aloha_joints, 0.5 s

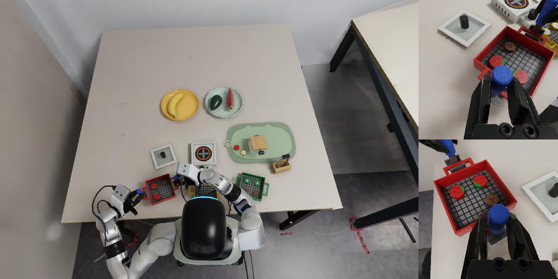R joints -40 -5 35 -18 19 65 34, 236 134 114, 11 87 -48, 99 -13 -2, 18. L joints 39 43 52 -24 -34 28 -69, 181 268 117, 71 -52 -47, -59 -81 -1, 18. Camera -99 -18 1095, 47 1 -88, 1 -100 -1
[0.679, 0.757, 0.908, -0.414, -0.585, 0.480, -1.204, 0.21, -0.690, -0.086, 0.616, -0.311, 0.332, 1.131, 0.587, 0.21]

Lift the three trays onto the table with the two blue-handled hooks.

[0.624, 0.683, 0.754, -0.159, -0.422, 0.226, -1.252, 0.00, -0.606, -0.049, 0.758, -0.071, 0.242, 0.832, 0.571, 0.00]
